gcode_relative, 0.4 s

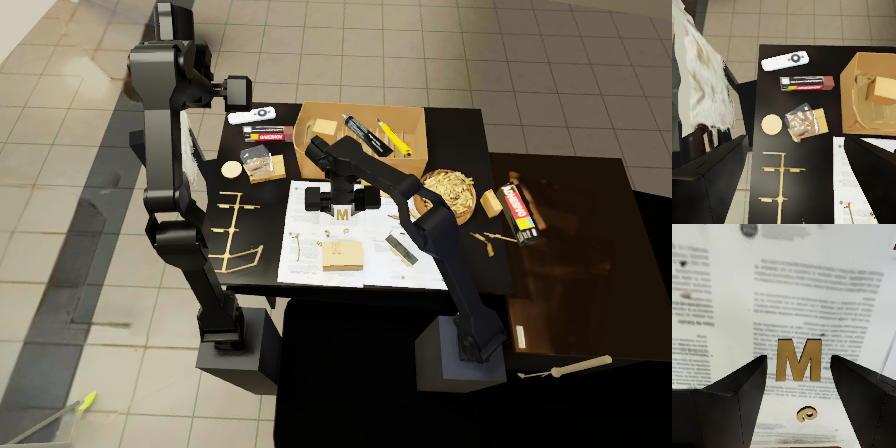R 327 32 13, -4 -3 -100, 7 -100 2, 43. L 392 303 334, 55 2 -84, 3 -100 0, 67. Camera -180 35 934, 46 1 -89, 4 -100 1

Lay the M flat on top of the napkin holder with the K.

T1 G91 G1 X-1.1 Y-0.8 Z0.7 A0.0 B0.0 C0.1 S28.6
T2 G91 G1 X0.0 Y0.0 Z0.0 A0.0 B0.0 C0.0 S66.6
